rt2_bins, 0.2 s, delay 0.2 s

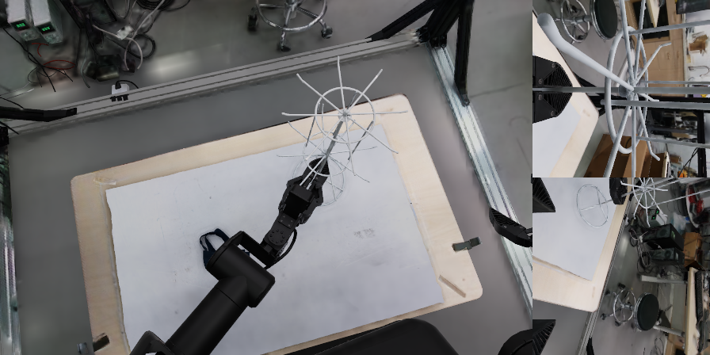R 265 -444 329, 75 29 -60, 37 -93 1, 108. L 443 -150 175, 66 -69 -30, -72 -69 -1, 6. Camera 196 53 1102, 26 -7 -96, -25 -97 0

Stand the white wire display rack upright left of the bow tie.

0 128 128 128 128 128 128 0 128 128 128 128 128 128 255
